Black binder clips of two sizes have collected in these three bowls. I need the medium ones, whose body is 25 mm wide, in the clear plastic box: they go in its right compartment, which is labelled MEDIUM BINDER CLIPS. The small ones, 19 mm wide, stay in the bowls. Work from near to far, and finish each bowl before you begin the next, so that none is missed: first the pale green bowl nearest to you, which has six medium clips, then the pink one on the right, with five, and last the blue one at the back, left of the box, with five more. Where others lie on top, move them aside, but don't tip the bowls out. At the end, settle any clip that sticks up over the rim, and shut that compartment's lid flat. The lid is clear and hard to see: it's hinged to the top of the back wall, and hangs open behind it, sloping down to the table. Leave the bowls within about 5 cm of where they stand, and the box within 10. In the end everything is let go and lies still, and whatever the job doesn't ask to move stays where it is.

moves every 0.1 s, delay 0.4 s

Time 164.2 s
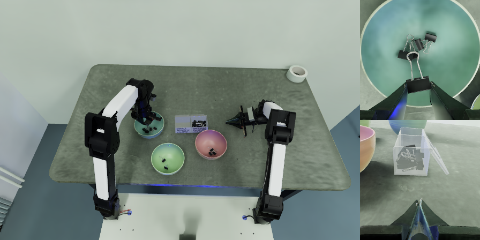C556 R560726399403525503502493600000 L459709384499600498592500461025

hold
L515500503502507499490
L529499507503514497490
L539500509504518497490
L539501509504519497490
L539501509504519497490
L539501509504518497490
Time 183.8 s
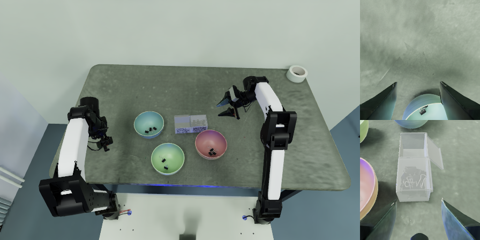C556 R546702400423564497496500600049 L424694359500597524460478589048

L501500498
hold
hold
hold
hold
hold
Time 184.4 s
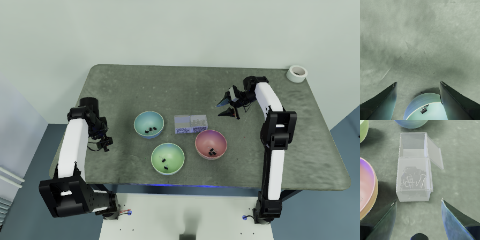C556 R546702400423564497496500600049 L424694359501597524461478589048

hold
hold
hold
hold
hold
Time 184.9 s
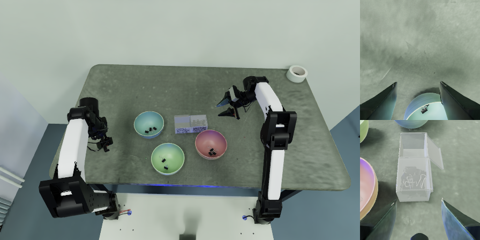C556 R546702400423564497496500600049 L424694359501597524461478589048

hold
hold
hold
hold
hold
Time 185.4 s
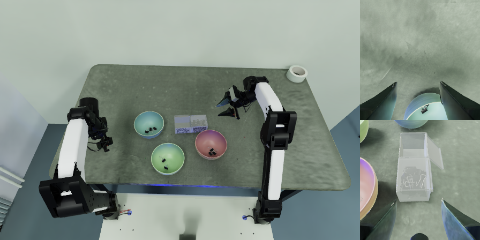C556 R546702400423564497496500600049 L424694359501597524461478589048

done
